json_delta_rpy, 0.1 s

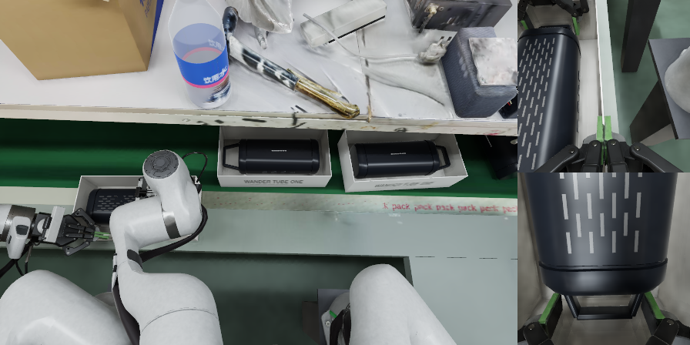R 296 190 49, 0 7 -100, 100 4 0, 91. L 199 404 90, -1 -78 -63, -100 1 0, 3. Camera 62 -34 945, 37 1 -93, 3 -100 0

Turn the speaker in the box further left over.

{"right": {"position": {"x": 0.1, "y": 1.3, "z": -0.9}, "rotation": {"roll": 0.4, "pitch": 0.0, "yaw": -0.1}}, "left": {"grip": 0.00}}
